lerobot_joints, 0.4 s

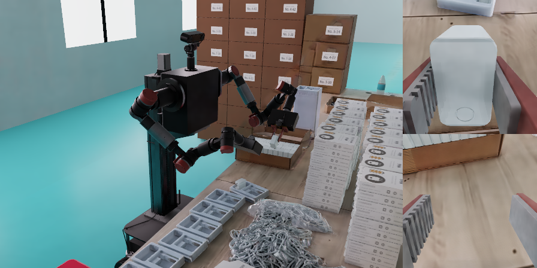R joints 138 -102 -70 -79 38 121 -68, 466 -91 173, 3 81 -58, 100 -7 -4, 49. L joints -125 -92 110 -104 -57 104 36, 488 115 177, 1 -74 -67, -100 -3 2, 28. Torso joints 483. Base. Camera 1166 -1595 859, -52 78 -34, 83 55 0
{"right_j1.pos": 138.5, "right_j2.pos": -102.0, "right_j3.pos": -70.2, "right_j4.pos": -79.4, "right_j5.pos": 37.7, "right_j6.pos": 120.9, "right_j7.pos": -68.0, "right_grip.pos": 70, "left_j1.pos": -125.3, "left_j2.pos": -91.6, "left_j3.pos": 109.7, "left_j4.pos": -103.9, "left_j5.pos": -56.7, "left_j6.pos": 104.3, "left_j7.pos": 36.4, "left_grip.pos": 40, "t1.pos": 483.0, "forward.pos": 0.0, "left.pos": 0.0, "turn_left.pos": 0.0}

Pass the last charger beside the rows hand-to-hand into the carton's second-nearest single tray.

{"right_j1.pos": 136.2, "right_j2.pos": -103.7, "right_j3.pos": -66.0, "right_j4.pos": -76.9, "right_j5.pos": 42.6, "right_j6.pos": 117.5, "right_j7.pos": -71.8, "right_grip.pos": 69, "left_j1.pos": -120.6, "left_j2.pos": -93.0, "left_j3.pos": 105.0, "left_j4.pos": -104.1, "left_j5.pos": -61.2, "left_j6.pos": 98.8, "left_j7.pos": 41.8, "left_grip.pos": 0, "t1.pos": 483.0, "forward.pos": -0.1, "left.pos": 0.0, "turn_left.pos": 0.0}
